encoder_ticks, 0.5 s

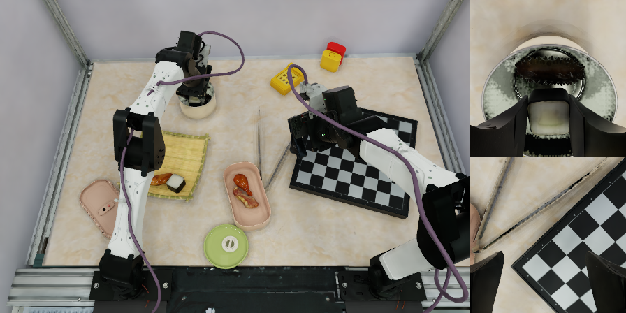R joints 21 86 60 -23 -9 -2, 344 -145 126, 54 39 -75, 47 -88 -11, 86. L joints -14 147 137 -53 -1 0, 557 170 53, 44 -10 -89, -23 -97 0, 40. Camera -160 15 960, 48 3 -88, 1 -100 -4
2289,3023,2729,1785,1947,2028,86,1887,3717,3609,1444,2041,2042,40

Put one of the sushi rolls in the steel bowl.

2289,3023,2729,1785,1947,2028,86,1890,3744,3603,1460,2045,2043,0
